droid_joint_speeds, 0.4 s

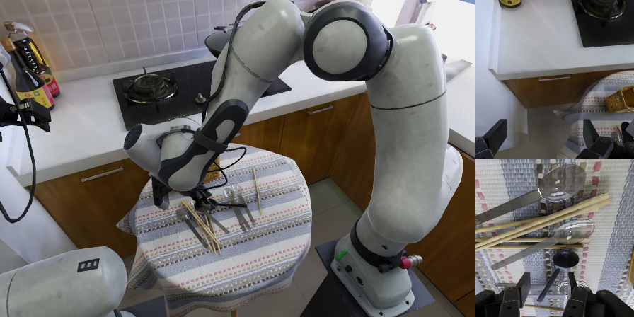R joints 27 30 30 -118 -31 116 -12, 303 29 59, -2 -44 -90, 100 0 -2, 48. L joints 3 -65 7 -162 1 126 7, 351 391 412, 50 -3 -86, 1 -100 4, 87. Camera -197 92 791, 65 -21 -73, -30 -95 0

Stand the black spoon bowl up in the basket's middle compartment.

[0.00, 0.04, -0.03, 0.03, -0.02, 0.03, 0.00, 0.45, 0.00, 0.00, 0.00, 0.00, 0.00, 0.00, 0.00, 0.00]
